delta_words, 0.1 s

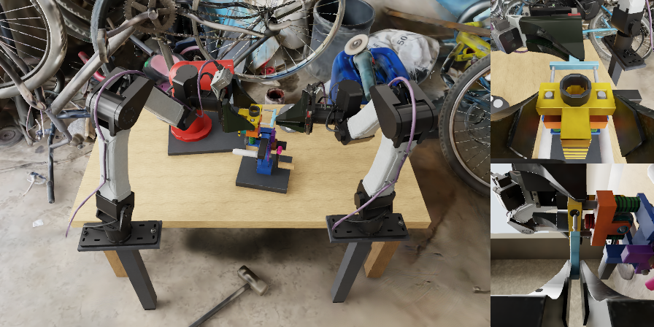R 100 757 825, -99 2 15, 2 100 0, 10. L 26 757 840, 98 -4 -20, -20 1 -98, 78. Camera 1402, 0 75 66, 100 0 0

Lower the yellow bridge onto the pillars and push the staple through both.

R close 10 L right 1 tipaway 0 close 41
